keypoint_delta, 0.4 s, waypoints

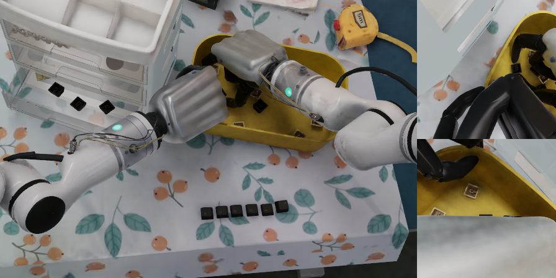R 114 859 474, -41 87 -28, -56 0 83, 20, tips -10 98 112, -27 117 137, -27 80 81, -39 88 64, -56 85 55. L 65 819 430, 4 92 38, 92 -19 35, 3, tips 1 100 105, 23 108 136, 24 80 83, 37 88 66, 53 88 56. Camera 866, 10 90 41, 99 -11 0

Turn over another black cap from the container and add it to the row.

R499500499492501512510501485t501501498i500498499 L500500500496501498505499502t500500500i500499500
